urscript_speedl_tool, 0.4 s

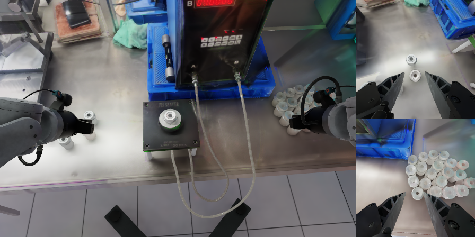R 343 638 351, -6 88 48, 99 0 13, 38. L -268 637 335, 10 87 48, 98 0 -19, 46. Camera 715, 0 87 49, 100 0 0

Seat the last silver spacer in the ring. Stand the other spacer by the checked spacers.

speedl(in_tool([-0.008, 0.004, 0.017, 0.00, 0.00, 0.00]), a=5) # right
rq_move(138) # right
speedl(in_tool([0.000, 0.000, 0.000, 0.00, 0.00, 0.00]), a=5) # left
rq_move(113) # left
